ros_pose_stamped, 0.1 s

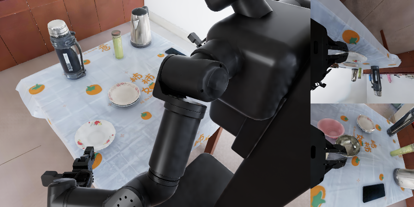R 418 -250 81, 46 31 -83, 16 -95 -27, 12. L 329 415 71, 66 -56 -50, 38 -32 87, 5. Camera -212 527 909, 50 -44 -75, -67 -75 0
right_pose: {position: {x: 0.4175, y: -0.2502, z: 0.0812}, orientation: {x: -0.956, y: -0.047, z: -0.247, w: 0.151}}
right_gripper: {position: 0.0118}
left_pose: {position: {x: 0.3288, y: 0.4153, z: 0.0707}, orientation: {x: 0.784, y: 0.364, z: 0.212, w: 0.455}}
left_gripper: {position: 0.0053}

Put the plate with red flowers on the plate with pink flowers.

right_pose: {position: {x: 0.4176, y: -0.2502, z: 0.0812}, orientation: {x: -0.956, y: -0.047, z: -0.247, w: 0.152}}
right_gripper: {position: 0.0109}
left_pose: {position: {x: 0.3343, y: 0.4042, z: 0.0962}, orientation: {x: 0.783, y: 0.364, z: 0.213, w: 0.458}}
left_gripper: {position: 0.0000}
